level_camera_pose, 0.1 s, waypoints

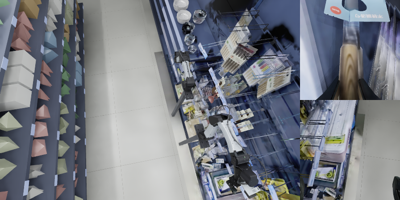R 555 1009 -184, 26 64 -73, -94 0 -34, 98. L 417 1547 1206, 52 59 62, 80 -58 -11, 19. Camera 1570, 0 93 37, 100 0 0
R639752204526564427406500466098 L604887551552559562580442489019

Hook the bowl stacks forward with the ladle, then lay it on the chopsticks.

R639752204526564428406500466098 L605886552552559562580441488054
